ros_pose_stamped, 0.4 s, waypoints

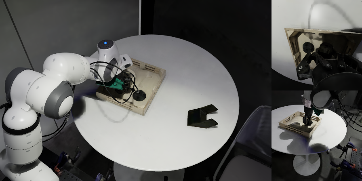R 617 12 58, 15 -9 -98, -15 98 -11, 61. Camera -121 -517 1220, 52 31 -80, 52 -86 0
pose: {position: {x: 0.6171, y: 0.0120, z: 0.0577}, orientation: {x: -0.078, y: 0.993, z: -0.052, w: 0.074}}
gripper: {position: 0.0608}

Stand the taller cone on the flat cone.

pose: {position: {x: 0.6348, y: -0.0165, z: 0.0565}, orientation: {x: -0.255, y: 0.950, z: -0.142, w: -0.112}}
gripper: {position: 0.0215}
